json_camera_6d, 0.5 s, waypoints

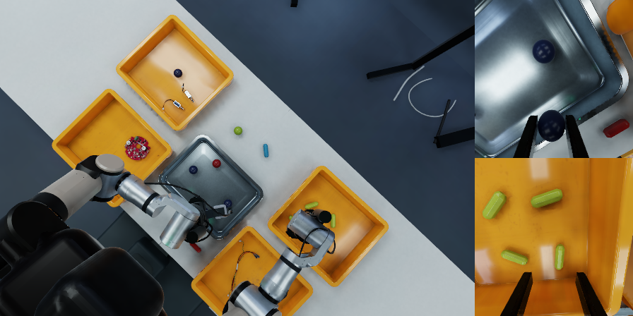R 224 232 1105, 6 11 99, -75 66 -3, 55. L -125 196 1120, 17 2 99, 14 99 -5, 33. Camera 1190, 0 -5 -100
{"right": {"position": [0.224, 0.232, 1.105], "rotation": [0.659, 0.743, -0.121, -0.750, 0.661, -0.030], "gripper": 0.055}, "left": {"position": [-0.125, 0.196, 1.120], "rotation": [0.976, -0.143, -0.164, 0.137, 0.989, -0.049], "gripper": 0.033}}

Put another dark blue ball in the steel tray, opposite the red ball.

{"right": {"position": [0.225, 0.232, 1.135], "rotation": [0.671, 0.732, -0.121, -0.739, 0.673, -0.031], "gripper": 0.055}, "left": {"position": [-0.126, 0.197, 1.140], "rotation": [0.976, -0.142, -0.163, 0.136, 0.990, -0.047], "gripper": 0.022}}
